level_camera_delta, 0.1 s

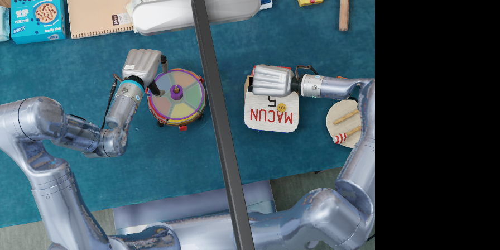R 220 1129 452, 0 99 17, -100 -1 3, 13, tips -8 105 112, -23 115 143, -29 85 92, -45 83 82, -60 78 70. L -63 1001 417, 48 87 -4, 12 -2 99, 49, tips -1 88 123, 15 128 146, 19 66 66, 34 65 59, 50 71 53. Camera 1221, 0 96 29, 100 0 0

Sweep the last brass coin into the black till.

R507485493500500499499t500500500i500500500 L500500500500500500506t500500500i500500500
